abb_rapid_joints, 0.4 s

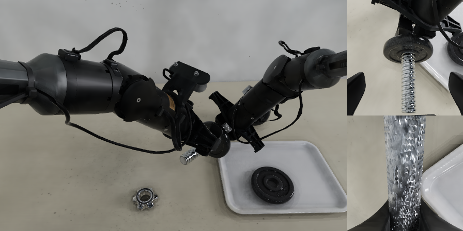R joints 13 118 -75 40 38 31, 419 -125 54, 20 42 -88, -69 -59 -43, 22. L joints -46 106 -71 -1 20 -1, 342 -51 149, 43 -46 -78, -70 -71 3, 99. Camera 7 -10 487, 75 0 -66, -2 -100 -2
T_ROB_R: MoveAbsJ [13.0,118.4,-75.3,39.7,38.0,30.9], vmax, fine, tool0;
T_ROB_R: g_MoveTo 21.7;
T_ROB_L: MoveAbsJ [-45.7,106.0,-71.0,-0.9,19.6,-0.5], vmax, fine, tool0;
T_ROB_L: g_MoveTo 99.0;

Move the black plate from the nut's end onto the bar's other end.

T_ROB_R: MoveAbsJ [13.0,118.5,-75.7,39.7,38.9,31.1], vmax, fine, tool0;
T_ROB_R: g_MoveTo 0.0;
T_ROB_L: MoveAbsJ [-46.0,108.2,-72.4,0.4,18.9,-1.2], vmax, fine, tool0;
T_ROB_L: g_MoveTo 99.6;
